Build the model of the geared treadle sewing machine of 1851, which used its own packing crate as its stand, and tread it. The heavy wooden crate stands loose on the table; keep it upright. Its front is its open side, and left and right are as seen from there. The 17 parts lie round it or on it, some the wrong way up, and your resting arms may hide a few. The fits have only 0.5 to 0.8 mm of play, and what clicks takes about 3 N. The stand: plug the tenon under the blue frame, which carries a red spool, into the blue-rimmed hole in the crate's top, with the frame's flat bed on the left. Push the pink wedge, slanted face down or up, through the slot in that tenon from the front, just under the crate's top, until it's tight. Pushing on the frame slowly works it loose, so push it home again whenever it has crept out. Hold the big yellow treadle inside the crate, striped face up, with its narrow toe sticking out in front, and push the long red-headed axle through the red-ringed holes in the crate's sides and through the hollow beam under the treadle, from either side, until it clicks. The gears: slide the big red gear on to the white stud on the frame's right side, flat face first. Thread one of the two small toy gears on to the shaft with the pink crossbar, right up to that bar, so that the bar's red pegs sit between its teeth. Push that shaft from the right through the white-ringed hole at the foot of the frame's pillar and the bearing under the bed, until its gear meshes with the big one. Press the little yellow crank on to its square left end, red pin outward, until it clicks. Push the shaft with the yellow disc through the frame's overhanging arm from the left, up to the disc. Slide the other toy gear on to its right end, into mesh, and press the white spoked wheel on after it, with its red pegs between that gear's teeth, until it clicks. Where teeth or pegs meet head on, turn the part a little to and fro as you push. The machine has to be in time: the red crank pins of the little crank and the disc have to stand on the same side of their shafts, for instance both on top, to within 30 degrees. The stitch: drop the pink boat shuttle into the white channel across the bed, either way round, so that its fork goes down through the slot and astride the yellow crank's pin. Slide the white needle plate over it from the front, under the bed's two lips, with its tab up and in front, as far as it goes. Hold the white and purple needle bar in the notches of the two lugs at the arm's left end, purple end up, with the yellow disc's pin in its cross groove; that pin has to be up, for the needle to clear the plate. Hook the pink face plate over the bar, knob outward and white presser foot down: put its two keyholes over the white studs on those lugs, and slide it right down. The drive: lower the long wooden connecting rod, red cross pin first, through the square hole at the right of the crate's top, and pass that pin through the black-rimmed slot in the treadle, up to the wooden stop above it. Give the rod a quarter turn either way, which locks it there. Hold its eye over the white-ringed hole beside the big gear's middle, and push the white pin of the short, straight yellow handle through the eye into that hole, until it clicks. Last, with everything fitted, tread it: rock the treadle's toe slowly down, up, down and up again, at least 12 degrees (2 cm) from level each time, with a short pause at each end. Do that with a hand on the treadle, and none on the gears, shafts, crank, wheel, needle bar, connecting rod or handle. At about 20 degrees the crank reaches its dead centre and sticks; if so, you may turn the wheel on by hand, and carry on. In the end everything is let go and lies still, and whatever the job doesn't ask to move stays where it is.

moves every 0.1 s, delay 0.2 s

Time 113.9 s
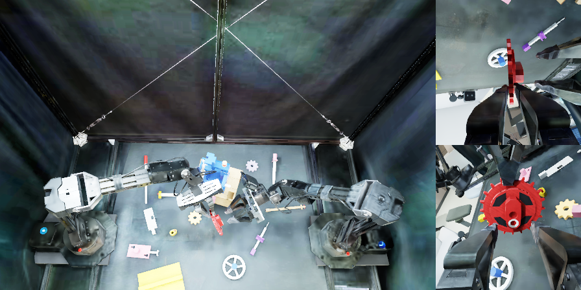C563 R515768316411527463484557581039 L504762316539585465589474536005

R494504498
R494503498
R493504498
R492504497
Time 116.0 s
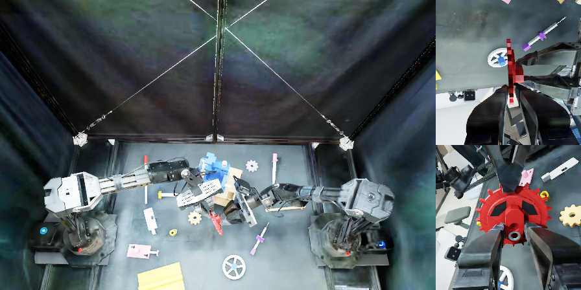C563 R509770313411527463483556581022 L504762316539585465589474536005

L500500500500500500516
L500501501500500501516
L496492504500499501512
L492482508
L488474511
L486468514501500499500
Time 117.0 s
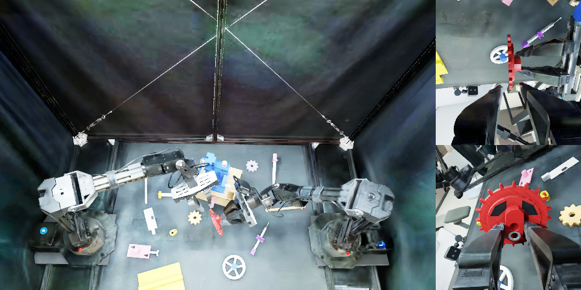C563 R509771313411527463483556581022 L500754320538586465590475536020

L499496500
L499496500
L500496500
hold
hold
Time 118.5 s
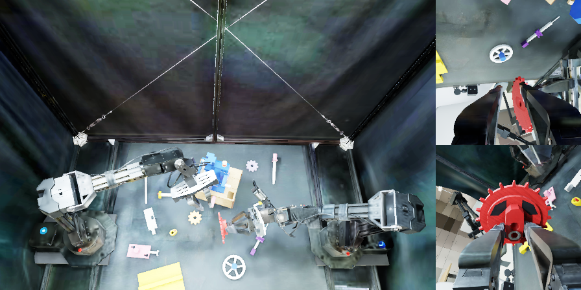C563 R514752305401506486498585552021 L499753320539586466590474536020

R530521575477525504490
R530523570480522505490
R518523552482516504490
R507525539484511503490
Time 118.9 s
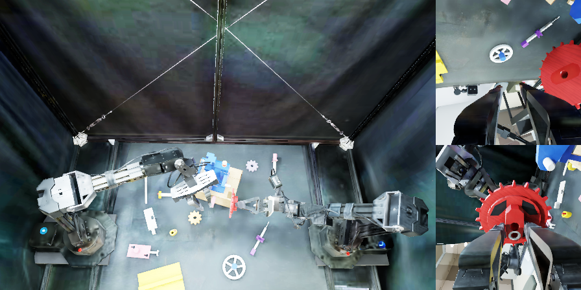C563 R523754327401500515503598518021 L499753320539586466590474536020

R501520519490505501490
R500512509496502500490
R500506504
R500506502
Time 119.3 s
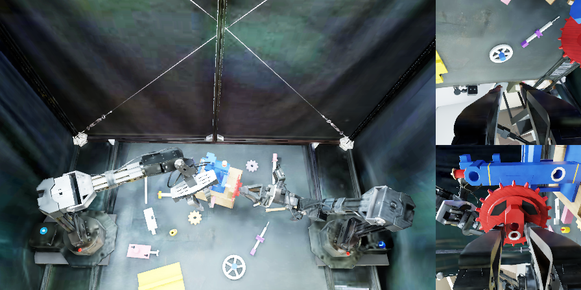C563 R526759339404499527499600501021 L499753320539586466590474536020

R500505502
R500505502
R500504502
R500502501
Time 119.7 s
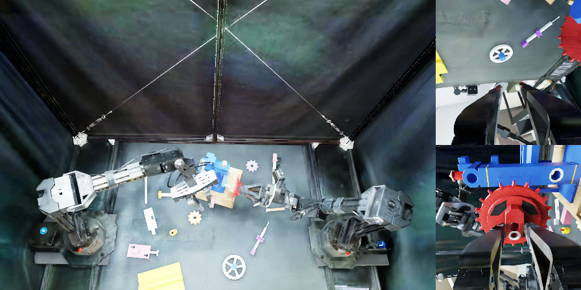C563 R526760339404499528499600500021 L499753320539586466590474536020

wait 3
R498501499
R495501499
R493499500501499500490
R493499500
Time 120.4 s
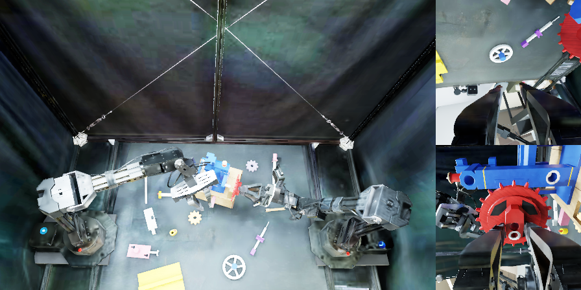C563 R526761340404500528500600500021 L499753320539586466590474536020

R495500499
R497501498
R499500498
R499500498
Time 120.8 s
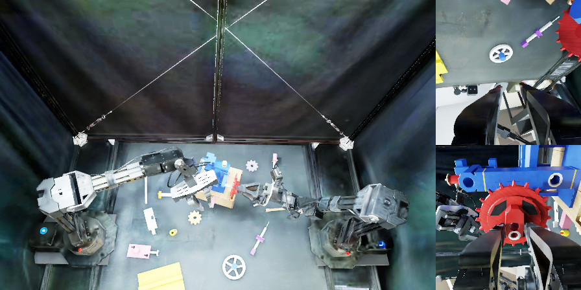C563 R524761340404500528500600501021 L499753320539586466590474536020

R499500498
R499500498
R499500498
hold
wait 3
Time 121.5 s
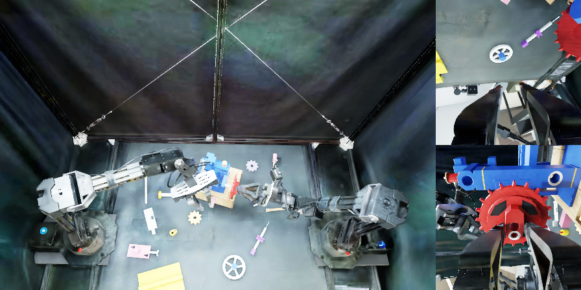C563 R524761340404500527500600501021 L499753320539586466590474536020

hold
R499500501501501499490
R497500502
R496499502
R497499502
R497499501
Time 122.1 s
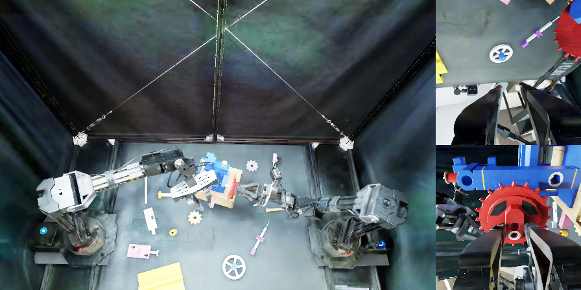C563 R523761340404500528501600502021 L499753320539586466590474536020

R497499501
R495500502
R493500502
R492499503
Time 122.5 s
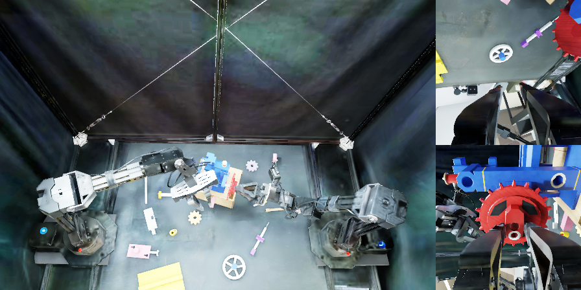C563 R522761340404500528501600502021 L499753320539586466590474536020

R493500503
R494500503
R495499503
R495499502
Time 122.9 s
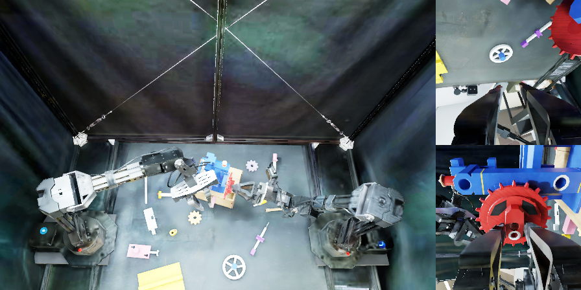C563 R519761341404500528501600502021 L499753320539586466590474536020

R496500502
R497499502
R498500501
hold
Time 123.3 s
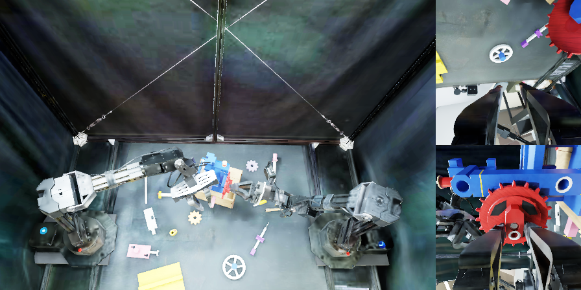C563 R518761342404500528501600502021 L499753320539586466590474536020

hold
R500500500
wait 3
R500500500500500500514
R500500500500500500512
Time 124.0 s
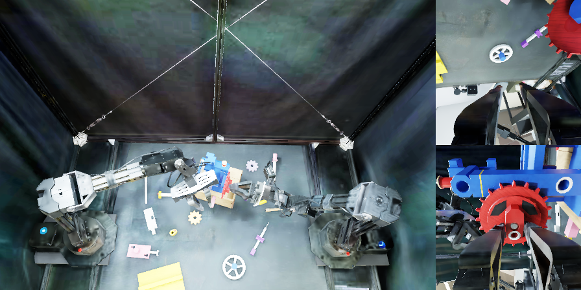C563 R517761342404500528501600502021 L499753320539586466590474536020

R500500500500500500508
hold
hold
hold
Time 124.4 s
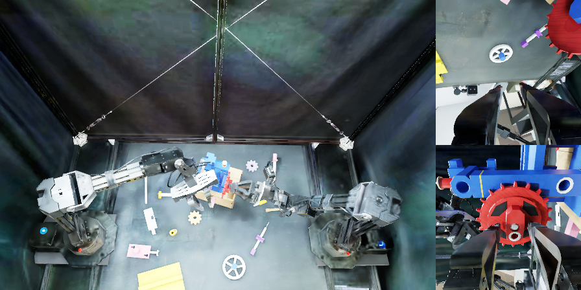C563 R517761342404500528501600502032 L499753320539586466590474536020

R507499499
R512498498
R516498498499501501500
R516497500
R514497500
R512498499
R511499497
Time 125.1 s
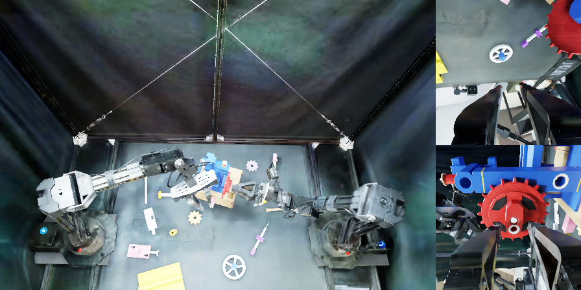C563 R521761341404500528501600502032 L499753320539586466590474536020

R511500496500500501500
R510500495
R508500497
R505499498
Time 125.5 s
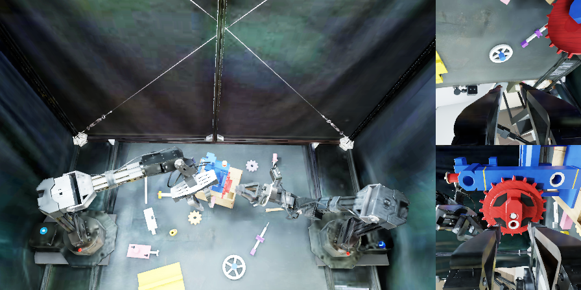C563 R523761340404500528500600502032 L499753320539586466590474536020

R504499500
R504500500
R504500500
R504500499
R503499500
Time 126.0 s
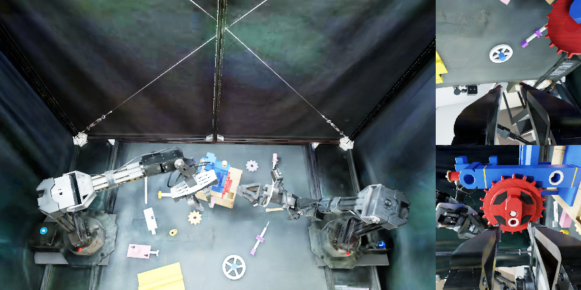C563 R524761339404500528500600502032 L499753320539586466590474536020

hold
hold
hold
hold
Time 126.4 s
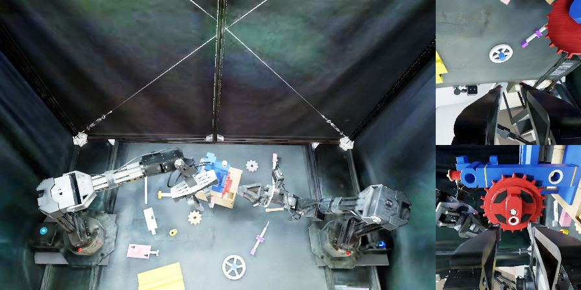C563 R525760339404499528500600502032 L499753320539586466590474536020

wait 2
R506506508510503490500
R512514517519506481500
R513513527527507474500
R510510532530507472500
R511507533530505471500
R512508532529504469500
